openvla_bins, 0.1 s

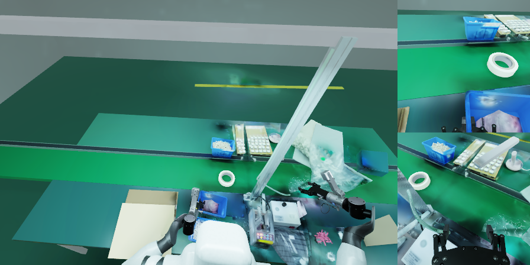R 625 316 1038, -36 -11 93, 90 -31 31, 71. L -1 445 1164, 19 -14 97, 98 10 -18, 9. Camera 1248, 1 -68 -73

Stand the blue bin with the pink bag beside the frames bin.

128 128 128 128 128 128 255 128 130 130 128 128 128 0
